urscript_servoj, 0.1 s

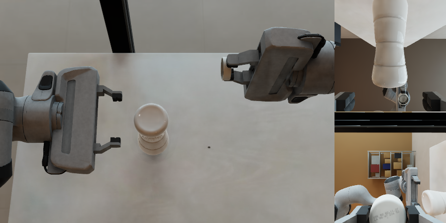R joints -27 18 21 -136 80 92 -17, 458 -91 286, -1 100 -1, 0 -1 -100, 37. L joints 16 29 -6 -138 -79 91 32, 405 111 181, 1 -100 -1, 100 1 -1, 77. Camera 143 14 915, 35 0 -94, 0 -100 0
servoj([-0.4751, 0.3187, 0.3647, -2.3687, 1.4015, 1.6123, -0.3020]) # right
rq_move(134) # right
servoj([0.2767, 0.5101, -0.1015, -2.4151, -1.3814, 1.5876, 0.5584]) # left
rq_move(4) # left

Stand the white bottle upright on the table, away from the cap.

rq_move(253) # right
servoj([0.2809, 0.5989, -0.0921, -2.3661, -1.3621, 1.5884, 0.5993]) # left
rq_move(0) # left
